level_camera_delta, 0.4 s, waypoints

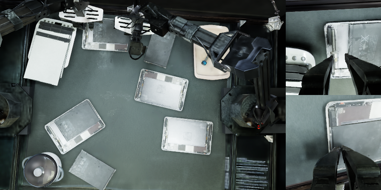R -16 821 311, -27 96 2, -96 -27 4, 1. L -178 809 323, 1 100 -2, 100 -1 -5, 19. Camera 840, 6 100 7, 100 -6 0

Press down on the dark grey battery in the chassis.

R505512498498500497502 L499468500502499490499
